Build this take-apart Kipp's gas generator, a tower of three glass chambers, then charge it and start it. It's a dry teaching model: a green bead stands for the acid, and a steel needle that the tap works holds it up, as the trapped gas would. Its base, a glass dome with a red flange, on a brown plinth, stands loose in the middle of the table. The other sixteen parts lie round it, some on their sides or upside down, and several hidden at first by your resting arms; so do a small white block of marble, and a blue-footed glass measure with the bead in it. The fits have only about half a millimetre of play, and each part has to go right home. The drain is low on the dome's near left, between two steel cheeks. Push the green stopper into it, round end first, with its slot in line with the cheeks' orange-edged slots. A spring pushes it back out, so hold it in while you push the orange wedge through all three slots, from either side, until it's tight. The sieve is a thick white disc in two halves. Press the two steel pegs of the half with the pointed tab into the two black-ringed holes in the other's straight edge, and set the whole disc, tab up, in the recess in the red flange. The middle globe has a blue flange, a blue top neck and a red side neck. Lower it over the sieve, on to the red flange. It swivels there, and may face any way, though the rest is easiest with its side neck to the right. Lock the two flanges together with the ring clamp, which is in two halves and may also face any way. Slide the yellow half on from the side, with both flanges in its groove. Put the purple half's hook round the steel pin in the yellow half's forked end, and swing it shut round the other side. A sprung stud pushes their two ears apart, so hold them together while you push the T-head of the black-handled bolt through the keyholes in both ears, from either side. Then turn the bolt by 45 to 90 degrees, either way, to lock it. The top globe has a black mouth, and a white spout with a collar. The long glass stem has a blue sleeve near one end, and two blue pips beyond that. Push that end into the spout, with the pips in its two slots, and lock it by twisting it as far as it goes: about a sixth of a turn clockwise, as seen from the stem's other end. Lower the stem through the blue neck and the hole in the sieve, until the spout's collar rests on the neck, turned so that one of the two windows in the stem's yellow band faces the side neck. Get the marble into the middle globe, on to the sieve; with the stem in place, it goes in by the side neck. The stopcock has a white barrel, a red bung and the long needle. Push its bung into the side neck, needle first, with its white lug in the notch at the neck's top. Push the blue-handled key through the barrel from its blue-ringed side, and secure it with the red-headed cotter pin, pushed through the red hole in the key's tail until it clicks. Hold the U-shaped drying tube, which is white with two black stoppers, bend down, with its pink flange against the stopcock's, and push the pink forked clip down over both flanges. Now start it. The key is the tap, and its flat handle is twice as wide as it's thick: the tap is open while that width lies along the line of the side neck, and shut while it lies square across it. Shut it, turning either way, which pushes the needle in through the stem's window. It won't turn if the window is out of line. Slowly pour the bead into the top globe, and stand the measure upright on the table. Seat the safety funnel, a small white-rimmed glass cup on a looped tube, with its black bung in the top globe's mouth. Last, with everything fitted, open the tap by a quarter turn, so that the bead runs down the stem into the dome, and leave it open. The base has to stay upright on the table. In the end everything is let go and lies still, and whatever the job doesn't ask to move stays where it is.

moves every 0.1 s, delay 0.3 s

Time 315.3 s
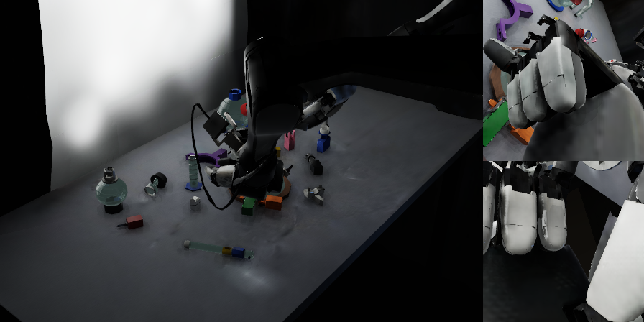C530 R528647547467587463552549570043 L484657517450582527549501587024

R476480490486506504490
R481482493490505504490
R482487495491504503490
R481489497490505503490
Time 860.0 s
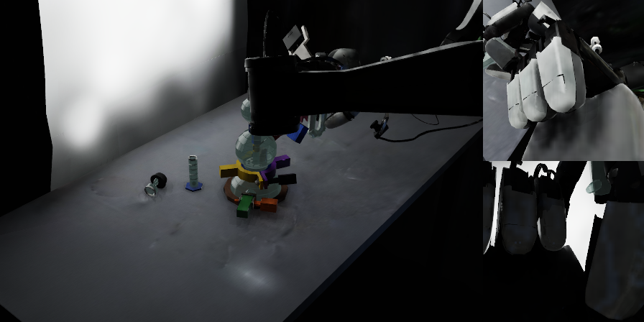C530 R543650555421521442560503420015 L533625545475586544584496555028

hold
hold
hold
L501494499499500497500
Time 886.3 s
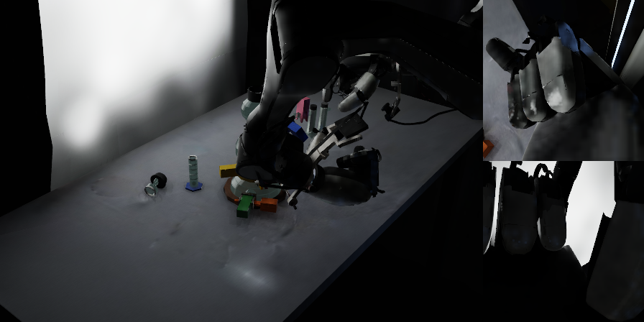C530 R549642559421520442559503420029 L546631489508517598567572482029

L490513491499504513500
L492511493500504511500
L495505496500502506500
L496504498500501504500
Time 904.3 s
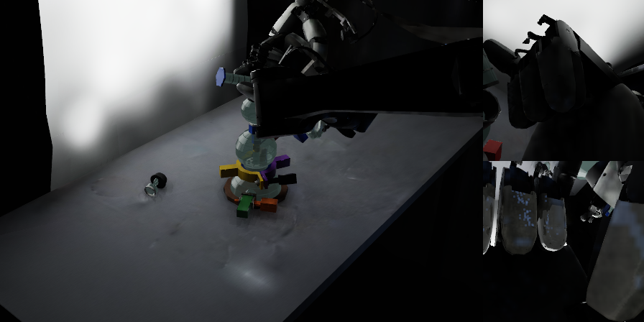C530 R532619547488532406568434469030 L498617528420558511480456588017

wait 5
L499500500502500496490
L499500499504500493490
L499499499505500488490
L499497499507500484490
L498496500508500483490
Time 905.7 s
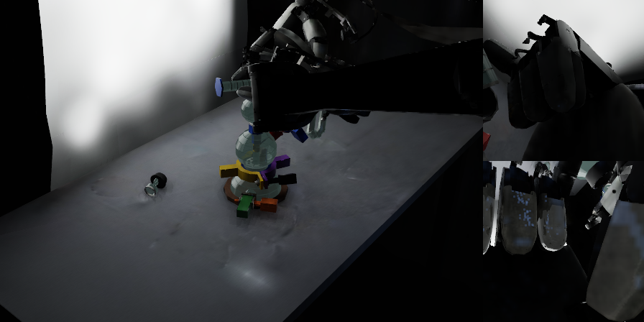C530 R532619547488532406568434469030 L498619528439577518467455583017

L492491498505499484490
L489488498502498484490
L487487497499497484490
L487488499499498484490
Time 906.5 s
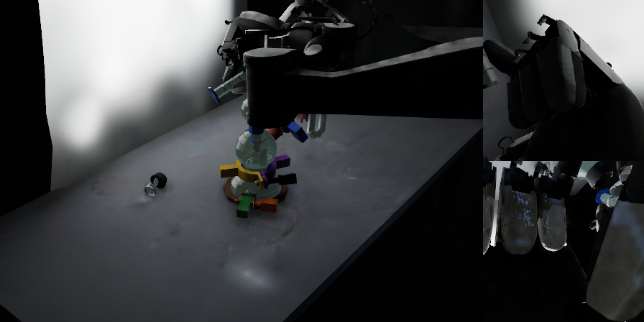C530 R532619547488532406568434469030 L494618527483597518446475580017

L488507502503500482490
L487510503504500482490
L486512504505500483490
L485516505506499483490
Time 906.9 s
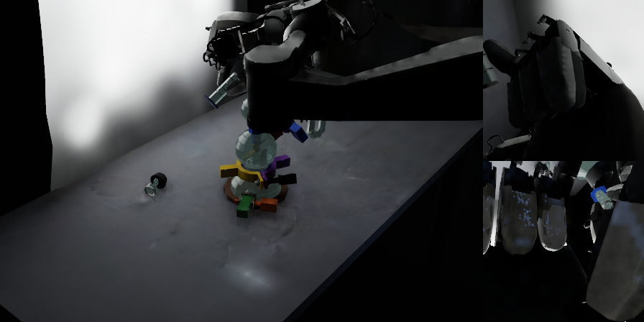C530 R532619547488532406568434469030 L491621528509598518442490581017

L484519505506499483490
L482522506507498484490
L479524507508496484490
L477528508509496484490
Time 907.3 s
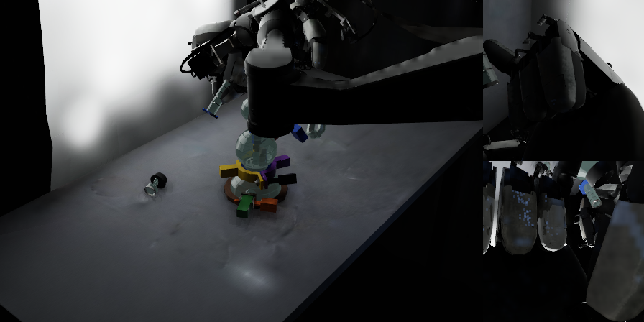C530 R532619547488532406568434469030 L488627531533591525442499581017

L476531509510496485490
L477533507511497487490
L478534506510497489490
L483527503507498493490
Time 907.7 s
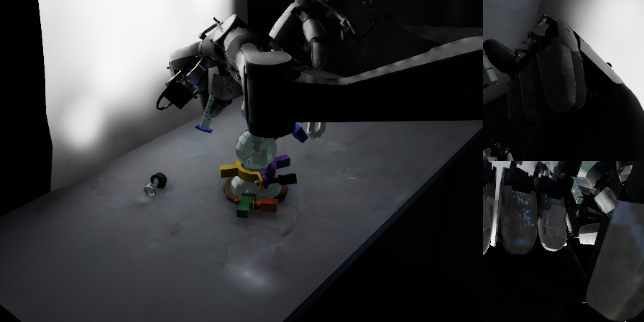C530 R532619547488532406568434469030 L481637534552577537439503579017

L485527502506498494490
L488529503508499493490
L492535502509500493490
L496537499507501493490
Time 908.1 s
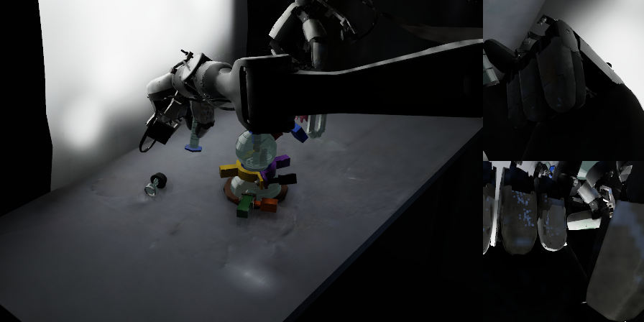C530 R532619547488532406568434469030 L475648536559565548436502577017

L498531498505501495490
L500525499504501497490
L501519500504501498490
L502516500503501498490
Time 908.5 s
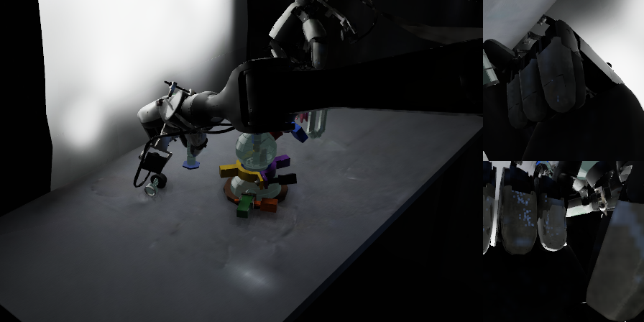C530 R532619547488532406568434469030 L473660536566554553437501578017

L502514500502501498490
L501510500
L501508500
L501507501
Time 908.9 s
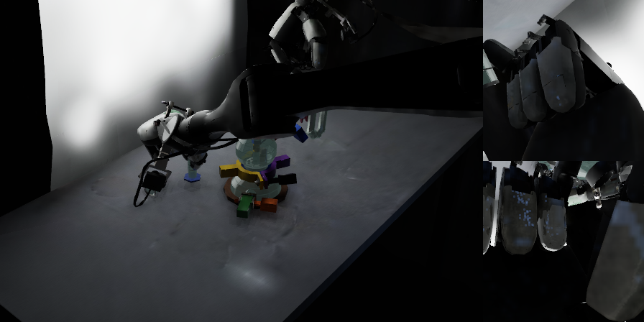C530 R532619547488532406568434469030 L473666536568550555438499578017

L501507501
L501507501501500499490
L501506501
L500503501
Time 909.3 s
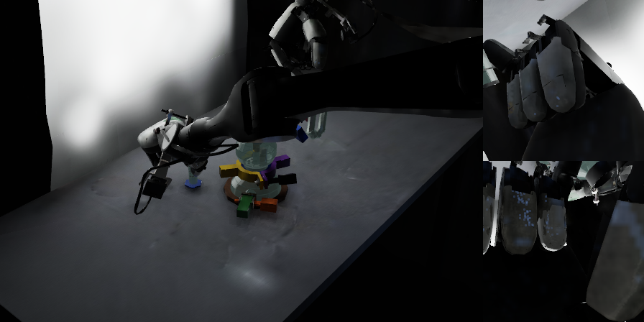C530 R532619547488532406568434469030 L473669536568549554438499578017

hold
hold
L502501500
hold
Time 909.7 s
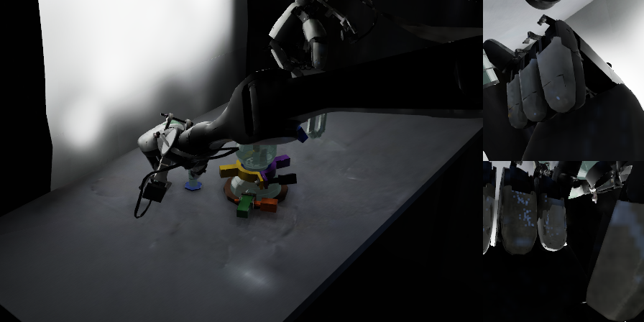C530 R532619547488532406568434469030 L473671536568549555438498578017

L502501500
hold
L500500500500500500524
L500500500500500500524
L500500500500500500517
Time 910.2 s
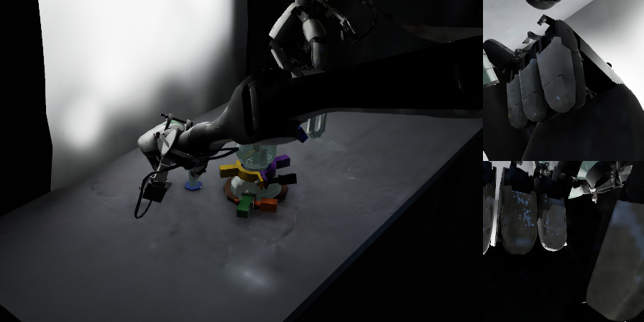C530 R532619547488532406568434469030 L473671536568548555438498578017

L500500500500500500512
L500499500500500500508
L500499500500500500506
L499499500501500500505
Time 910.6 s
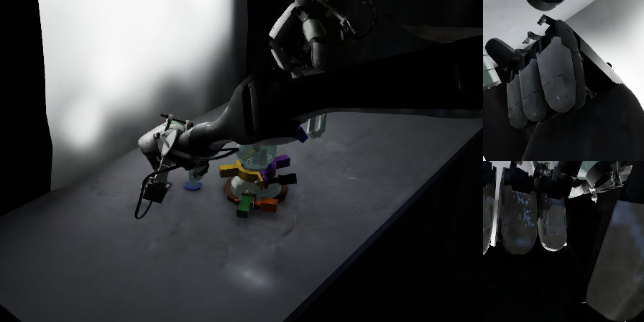C530 R532619547488532406568434469030 L473671536568548555438498578030

L500499500501500500505
L500500500500500500505
L500500500500500500505
hold
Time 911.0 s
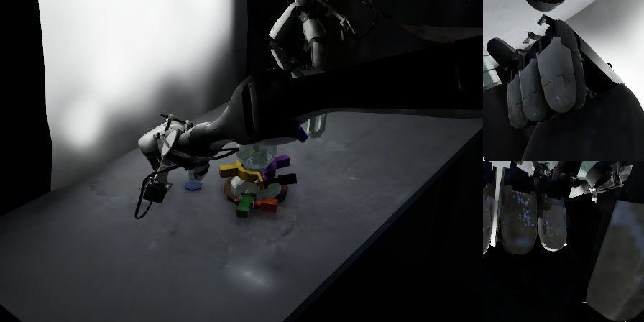C530 R532619547488532406568434469030 L473671536568548555438498578031

L495491497
L490483494
L483475491
L478470489
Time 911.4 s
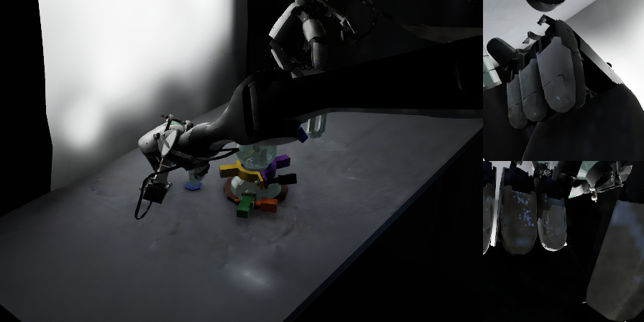C530 R532619547488532406568434469030 L474671535569548554438499579032

L483480492
L491490496
L498498499
L502500501
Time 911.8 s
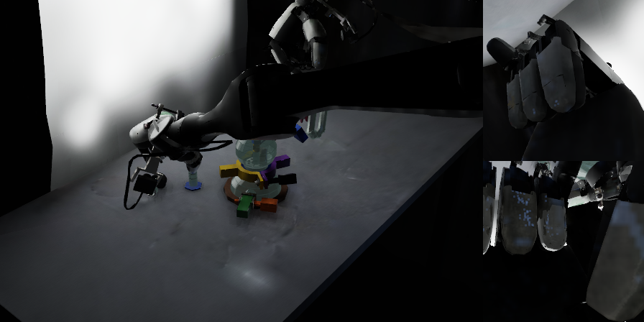C530 R532619547488532406568434469030 L468662532568548555438498579032

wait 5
L498497499498499501505
L495493497496497503505
L488493494493493505506
L481494489490490507505
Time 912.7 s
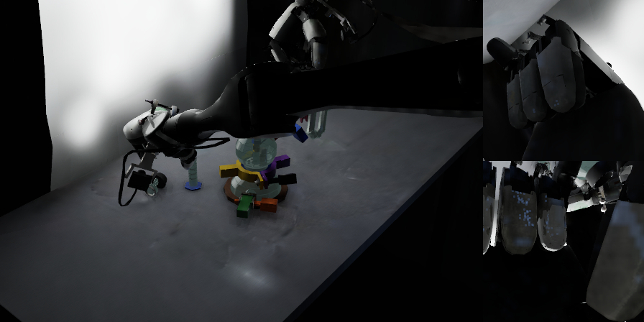C530 R532619547488532406568434469030 L468662532568550554438499578032

L479499484487489506505
L482502482487490505505
L485505480486491505506
L487507478485491505506
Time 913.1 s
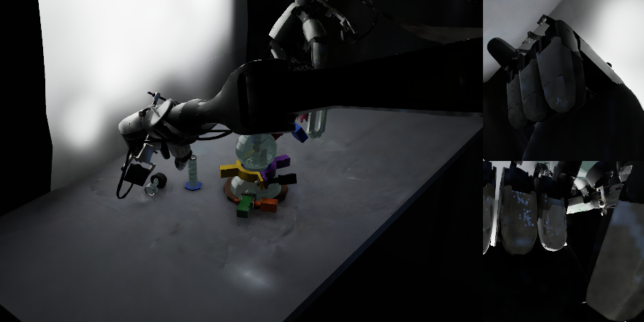C530 R532619547488532406568434469030 L462661528557562554430504571033

L489507475485492504506
L491508472484492503505
L490509470485492502505
L490509471487493502505
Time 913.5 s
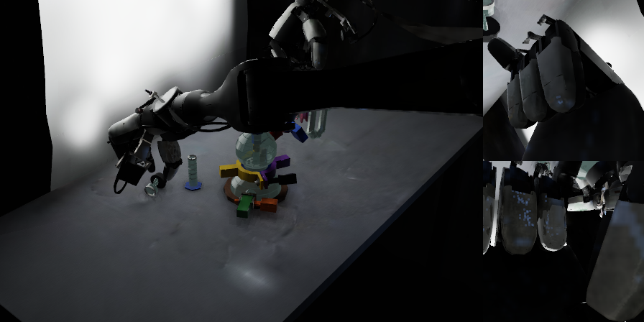C530 R532619547488532406568434469030 L457664520547576545422512561035

L491507476490495502500
L492506480492496502500
L492506483493496502500
L493505485495497502500
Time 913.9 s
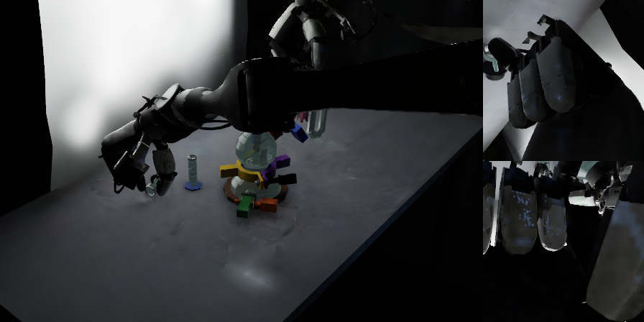C530 R532619547488532406568434469030 L454667510541584534417520552035

L494504488496498501500
L495503490497498501500
L494503491497498501500
L496503491497498501500
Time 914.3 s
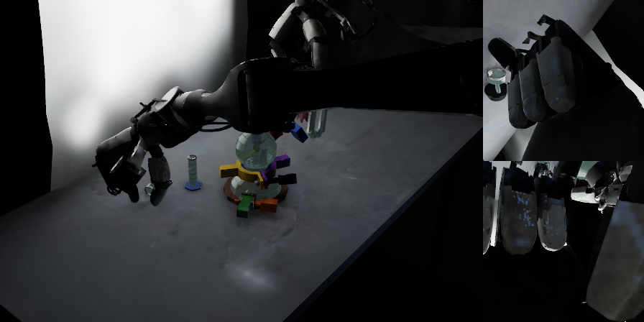C530 R532619547488532406568434469030 L452669504538588529415522547035

L496503492497498501500
L496502492497498501500
L497502495
L498501497
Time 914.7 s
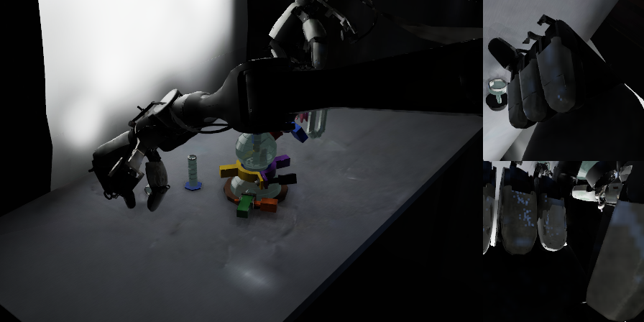C530 R532619547488532406568434469030 L450670501537589527413522545035

L498500498
L498500499
L498500499
hold
